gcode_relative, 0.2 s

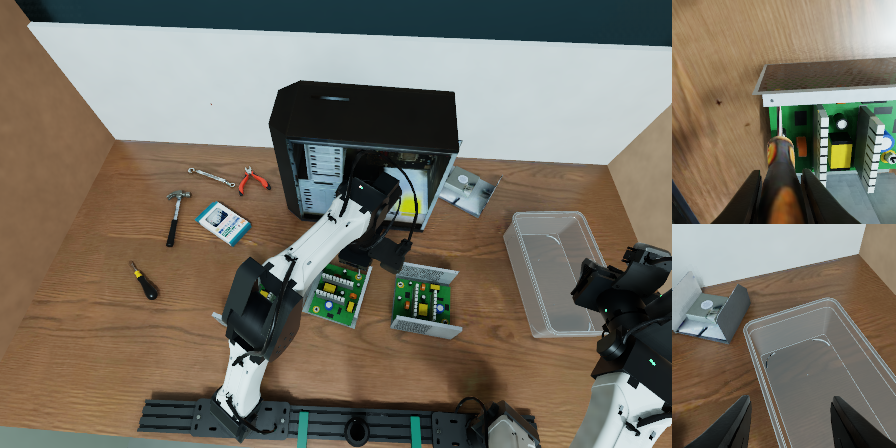R 274 -408 286, 85 -23 -47, -28 -96 -5, 39. L 335 13 139, 1 -5 -100, -95 32 -3, 19. Camera 6 48 870, 50 3 -87, 6 -100 0

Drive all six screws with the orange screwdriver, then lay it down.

T1 G91 G1 X0.0 Y0.0 Z0.0 A0.0 B0.0 C0.0 S39.3
T2 G91 G1 X-0.5 Y1.2 Z0.2 A1.0 B0.0 C-18.5 S0.0
